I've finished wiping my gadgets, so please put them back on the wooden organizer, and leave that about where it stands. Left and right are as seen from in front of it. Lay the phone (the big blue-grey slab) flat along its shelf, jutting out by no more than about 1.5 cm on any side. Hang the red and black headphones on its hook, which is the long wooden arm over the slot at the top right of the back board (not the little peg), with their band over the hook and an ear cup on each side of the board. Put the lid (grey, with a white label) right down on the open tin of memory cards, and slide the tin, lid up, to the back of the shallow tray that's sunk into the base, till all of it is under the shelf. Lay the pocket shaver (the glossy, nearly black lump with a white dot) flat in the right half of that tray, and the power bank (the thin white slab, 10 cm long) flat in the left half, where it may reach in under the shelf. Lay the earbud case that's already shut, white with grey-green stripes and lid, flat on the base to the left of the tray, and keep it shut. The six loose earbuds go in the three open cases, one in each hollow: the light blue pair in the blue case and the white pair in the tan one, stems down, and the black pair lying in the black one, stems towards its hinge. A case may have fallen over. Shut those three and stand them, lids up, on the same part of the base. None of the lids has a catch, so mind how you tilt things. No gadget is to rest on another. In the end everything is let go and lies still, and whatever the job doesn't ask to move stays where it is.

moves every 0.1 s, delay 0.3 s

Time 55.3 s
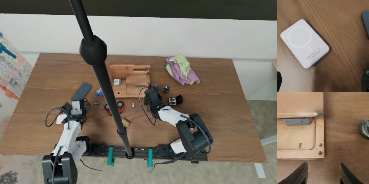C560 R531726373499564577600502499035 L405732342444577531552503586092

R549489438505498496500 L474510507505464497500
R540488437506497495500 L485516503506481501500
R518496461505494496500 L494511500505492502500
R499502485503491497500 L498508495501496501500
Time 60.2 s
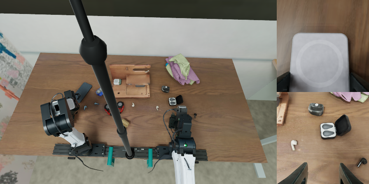C560 R561716339506556583600498495035 L387748344443582494489500599064

L500500500500500500492
L497479506503500501492
L495457513506500503490
L525455520507514502490
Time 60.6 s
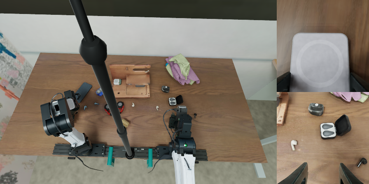C560 R561716339506556583600498495035 L387748344443582494489500599064

L556463526506528502490
L579471531505536501490
L584476532505536500490
L582484527503533500490
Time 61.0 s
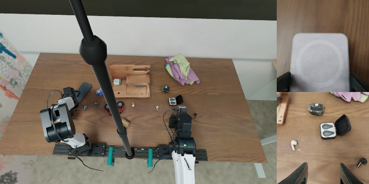C560 R561716339506556583600498495035 L393739347444583500498498600064

L581488527501532500490
L582486529502532500490
L583486528502532500490
L584486529503533500490
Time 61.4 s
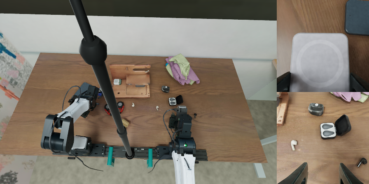C560 R561716339506556583600498495035 L422733356451583525543498590064

L585487530504533500490
L584491530503535501490
L585494530503537502490
L584499530503539503490
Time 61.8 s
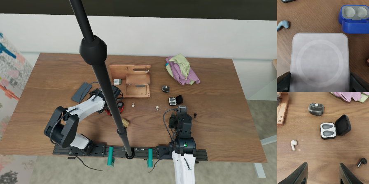C560 R561716339506556583600498495035 L452729364465583542573496568064

L584504530502540504490
L569514538502537506490
L555522545502533506490
L525526535499523507490
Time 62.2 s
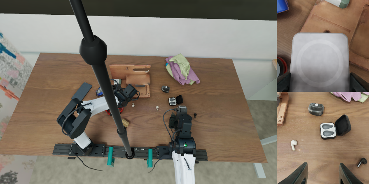C560 R561716339506556583600498495035 L481729373486582556593492535064

L503525523497514508490
L494512514498507505490
L498500511501504502490
L503493509502503500490
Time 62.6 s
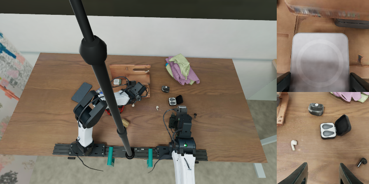C560 R561716339506556583600498495035 L498738383500581558600496505064

L503492508503501499490
L503493508503501499490
L501494507
L501495506
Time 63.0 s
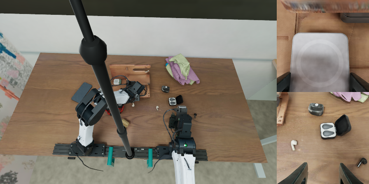C560 R561716339506556583600498495035 L497741385499583556600500501064

L500496504
L500497503
L500498502
L500498501
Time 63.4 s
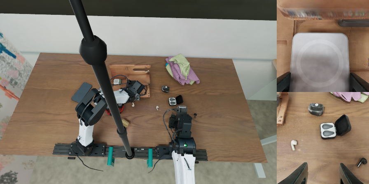C560 R561716339506556583600498495035 L497740386500582557600499500064

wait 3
L499502512
L498504522
L498507526
L497510514
L500511509
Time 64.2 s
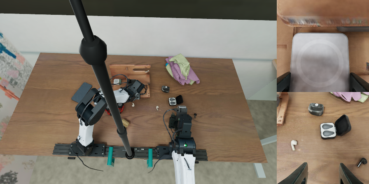C560 R561716339506556583600498495035 L498739389501581558600499501064

L501511508
L501512510498501500490
L500512505
L500513503497501501490
